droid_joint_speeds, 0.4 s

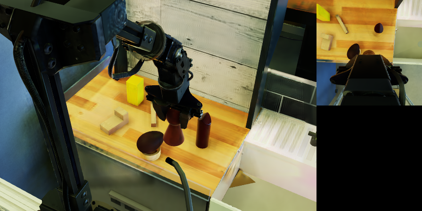R joints 5 -3 42 4 34 -3, 271 23 131, 26 3 -96, 7 -100 -1, 30. Camera -192 -222 604, 65 39 -65, 52 -86 0

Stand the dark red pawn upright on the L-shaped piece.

[0.52, -0.07, 0.10, -0.25, -0.01, 0.71, 0.61]
